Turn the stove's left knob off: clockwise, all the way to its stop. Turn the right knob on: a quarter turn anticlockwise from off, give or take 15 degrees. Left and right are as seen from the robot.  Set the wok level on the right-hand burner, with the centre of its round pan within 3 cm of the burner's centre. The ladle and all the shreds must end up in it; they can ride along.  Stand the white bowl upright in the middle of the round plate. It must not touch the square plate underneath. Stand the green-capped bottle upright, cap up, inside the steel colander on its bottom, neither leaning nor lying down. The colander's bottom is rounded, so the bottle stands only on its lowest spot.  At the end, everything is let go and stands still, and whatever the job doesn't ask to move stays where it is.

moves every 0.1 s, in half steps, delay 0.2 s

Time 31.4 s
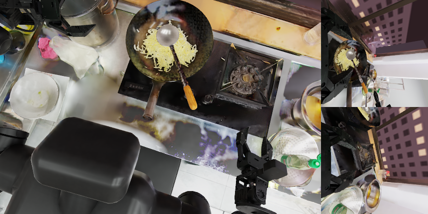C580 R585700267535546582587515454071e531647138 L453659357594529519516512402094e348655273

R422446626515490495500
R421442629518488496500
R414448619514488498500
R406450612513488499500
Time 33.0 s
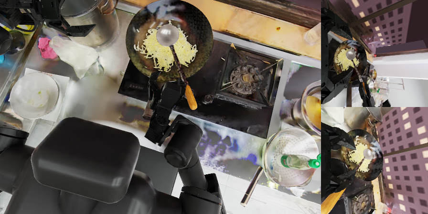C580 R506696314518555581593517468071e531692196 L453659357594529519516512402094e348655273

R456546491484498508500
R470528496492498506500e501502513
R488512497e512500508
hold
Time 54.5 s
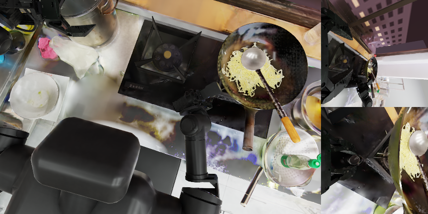C580 R557751302552582524543499410035e532692201 L453659357594529519516512402094e348655273

R498500505503450501500
R498498505502442499500
R495498504500436500500
R495498503500434500500
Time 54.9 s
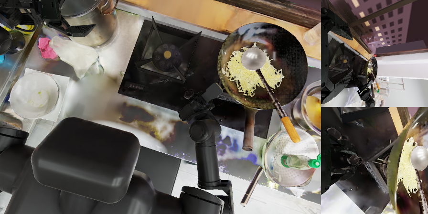C580 R557751303541582540570499429035e544687195 L453659357594529519516512402094e348655273

R495498503500432500500
R496498500500432500500
R496498500500434500500
R496498500500434500500
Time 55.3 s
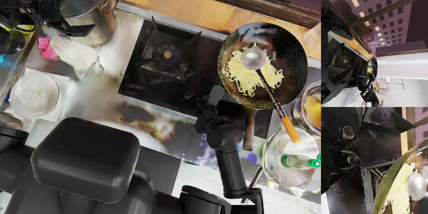C580 R556751304518582554595500469035e562676192 L453659357594529519516512402094e348655273

R497498497499434498500
R497498497499444498500
R499498498499452498500
R499498498499466498500
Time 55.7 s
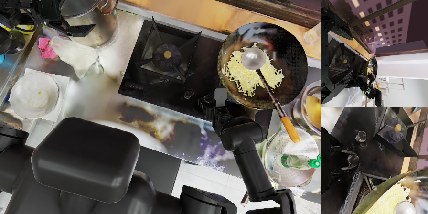C580 R554751304492582557599500514035e574664193 L453659357594529519516512402094e348655273

R501498497500480500500
R502498499500490500514
R502498499500496500513
R502500499499500498511
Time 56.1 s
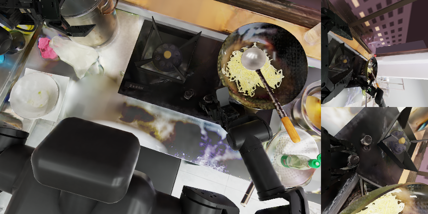C580 R554751304482582555595500531036e578659195 L453659357594529519516512402094e348655273

hold
hold
hold
hold
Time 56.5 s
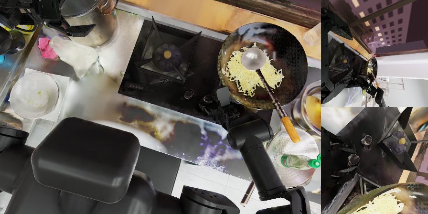C580 R554751304482582554595500531047e579658195 L453659357594529519516512402094e348655273

R498486501
R498470501
R493446494500506500500
R485432483499510498500
R460438461495520498500
